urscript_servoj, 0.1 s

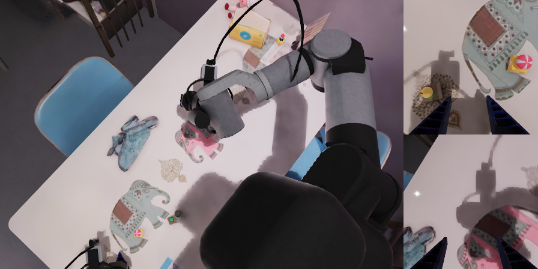R joints -54 -68 59 -122 -42 84 37, 405 -274 154, 45 -25 -86, -78 -57 -24, 58. L joints 8 32 1 -122 45 72 118, 319 231 63, 43 -36 -83, -65 -76 -1, 44. Camera 148 23 1115, 18 -22 -96, -78 -63 0
servoj([-0.9492, -1.1924, 1.0238, -2.1378, -0.7400, 1.4654, 0.6470]) # right
rq_move(111) # right
servoj([0.1364, 0.5559, 0.0204, -2.1252, 0.7895, 1.2586, 2.0548]) # left
rq_move(147) # left

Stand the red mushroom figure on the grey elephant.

servoj([-0.9042, -1.3085, 1.0204, -2.1948, -0.7554, 1.4097, 0.5935]) # right
rq_move(113) # right
servoj([0.1319, 0.5651, 0.0016, -2.1382, 0.8003, 1.2787, 2.0666]) # left
rq_move(146) # left
